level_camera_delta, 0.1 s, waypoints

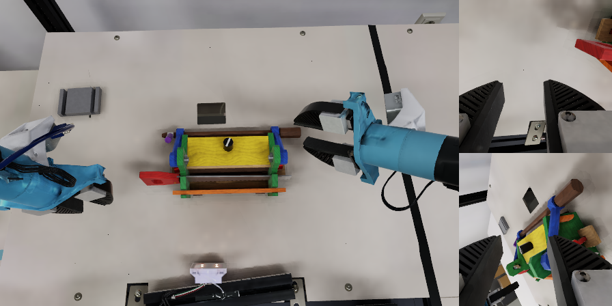R 128 480 212, -68 58 44, 40 81 -44, 46. L -226 526 105, 23 97 0, 95 -23 20, 39. Camera 619, 0 94 34, 100 0 0

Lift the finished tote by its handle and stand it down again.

R505517506487511508499 L500489507510516506501
